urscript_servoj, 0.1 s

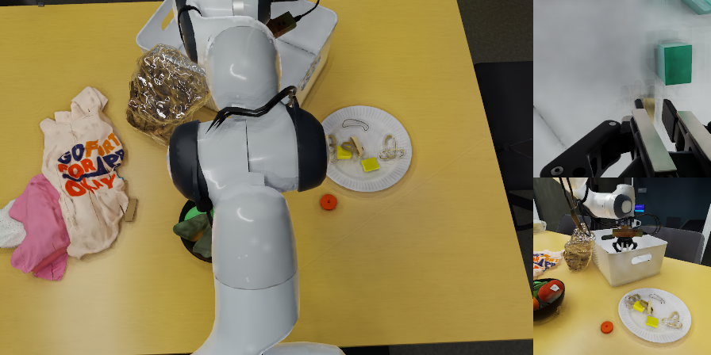R joints -4 46 0 -73 1 120 -31, 749 -52 39, 1 0 -100, -44 90 0, 23. Camera -2 -5 1014, 40 -5 -92, -14 -99 0
servoj([-0.0735, 0.8011, 0.0052, -1.2724, 0.0165, 2.0951, -0.5395])
rq_move(189)

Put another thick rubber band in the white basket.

servoj([-0.0702, 0.7965, 0.0035, -1.2765, 0.0133, 2.0875, -0.5354])
rq_move(188)
